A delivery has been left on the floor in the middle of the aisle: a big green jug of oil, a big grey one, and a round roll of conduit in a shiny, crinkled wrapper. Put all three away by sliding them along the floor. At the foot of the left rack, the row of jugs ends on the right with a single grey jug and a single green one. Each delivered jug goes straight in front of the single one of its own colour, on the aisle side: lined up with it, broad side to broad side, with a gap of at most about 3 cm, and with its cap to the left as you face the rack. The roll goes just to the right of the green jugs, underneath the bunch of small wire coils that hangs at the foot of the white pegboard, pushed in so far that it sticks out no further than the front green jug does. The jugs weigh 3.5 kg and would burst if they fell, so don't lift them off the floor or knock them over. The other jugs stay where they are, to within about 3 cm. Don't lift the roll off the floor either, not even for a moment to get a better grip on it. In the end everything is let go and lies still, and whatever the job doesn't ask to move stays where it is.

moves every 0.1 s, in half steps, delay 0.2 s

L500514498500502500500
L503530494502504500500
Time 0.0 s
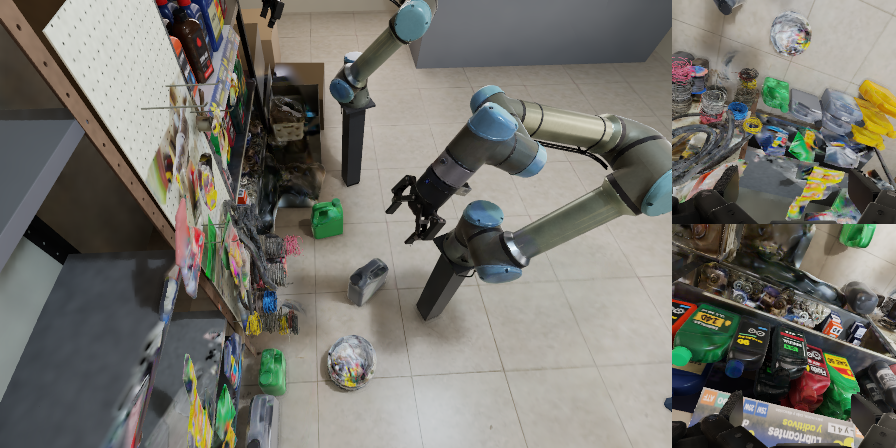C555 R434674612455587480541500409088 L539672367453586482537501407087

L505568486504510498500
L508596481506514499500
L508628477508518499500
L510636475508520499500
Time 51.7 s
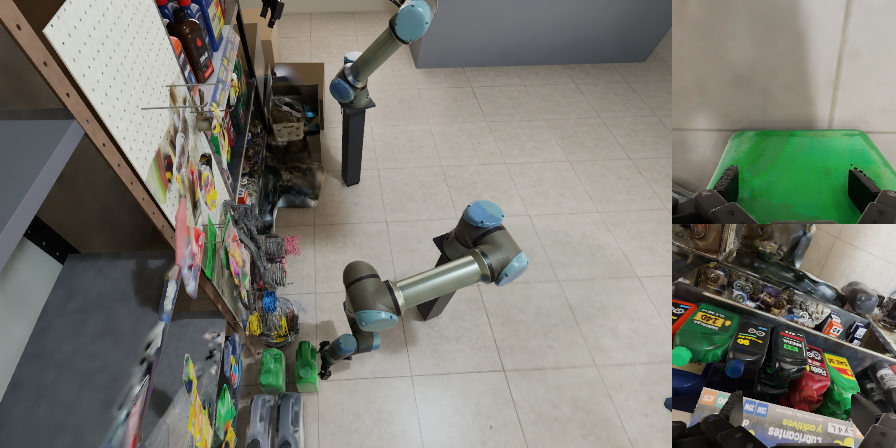C555 R434674612455587480541500409088 L482908348463593498506500400087

L456494498
L460496498
L470498501
L472496502
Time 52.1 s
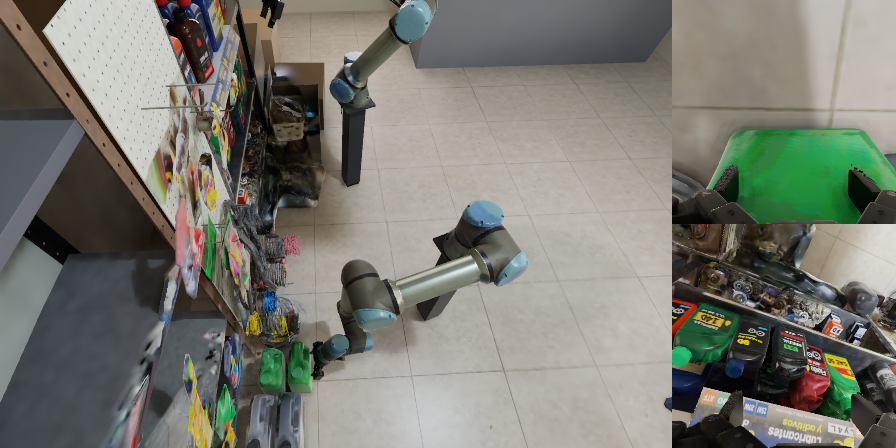C555 R434674612455587480541500409088 L477908347463593498506500400087

L488498503
L494498501
L496498502
L496498502
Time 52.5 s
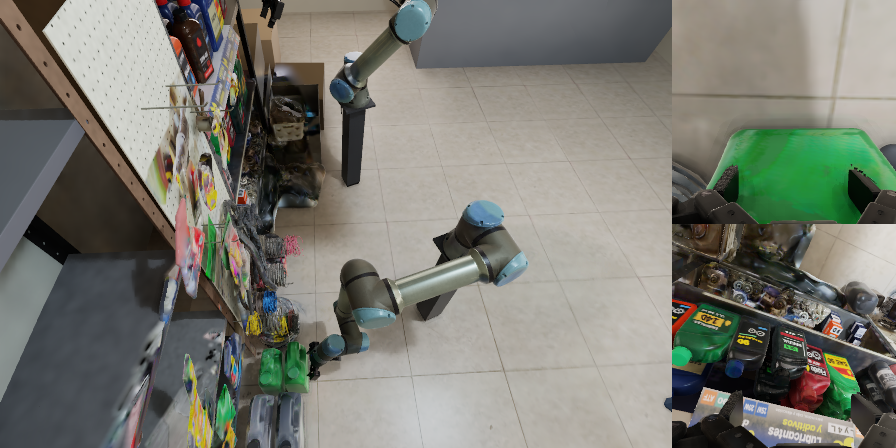C555 R434674612455587480541500409088 L474908347463593497506500400087

L496498502
L496498502
L496498502
L496498502
L506488503
L514478503
L540448506
L558428503500500498500
L576402505
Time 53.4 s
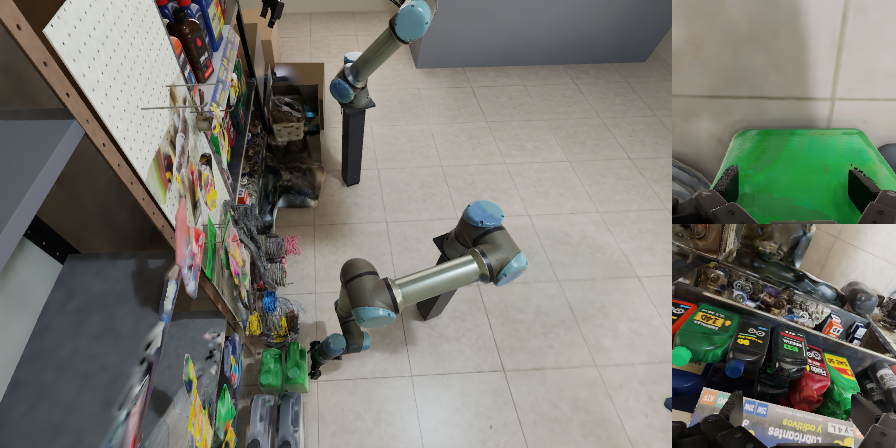C555 R434674612455587480541500409088 L476904348463593498506500400087

L582396503500500496500
L584394505
L580400505
L566418504500500498500
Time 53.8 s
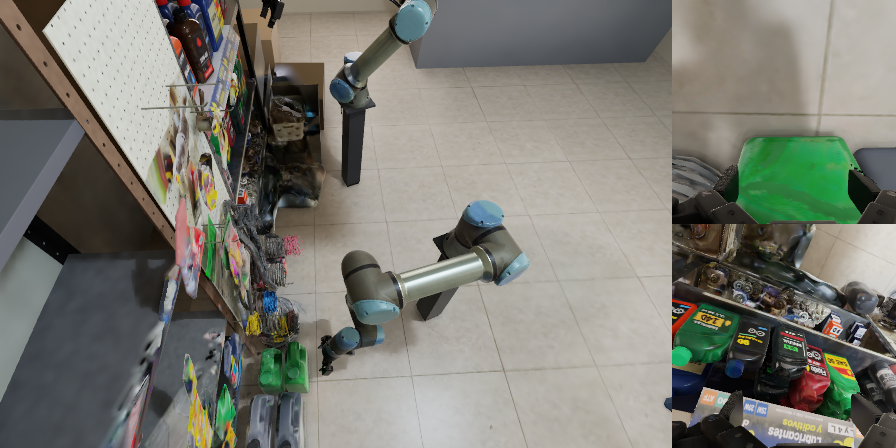C555 R434674612455587480541500409088 L491886349465594498506500400087

L554432503
L534456501
L524470502
L510486501
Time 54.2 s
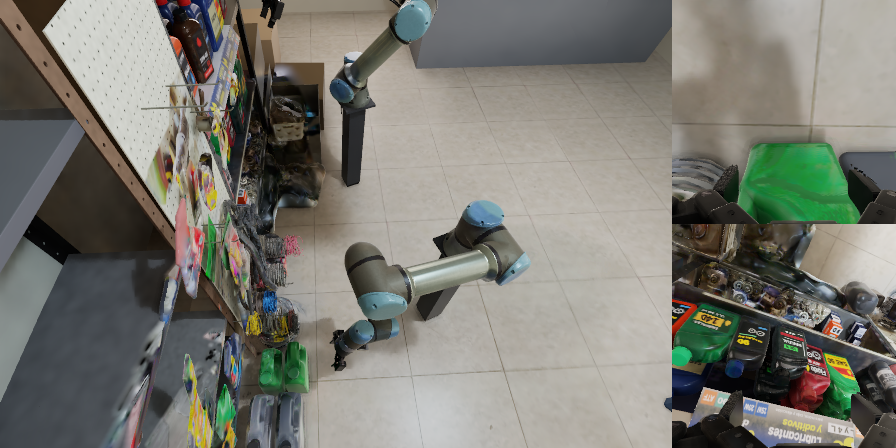C555 R434674612455587480541500409088 L502873349466594498506500400087

L504494500
hold
hold
hold
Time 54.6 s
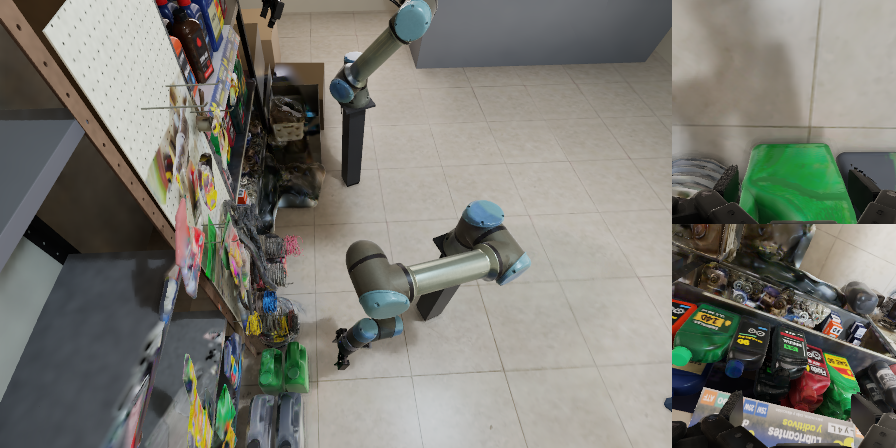C555 R434674612455587480541500409088 L503871349466594498506500400087

hold
hold
hold
hold
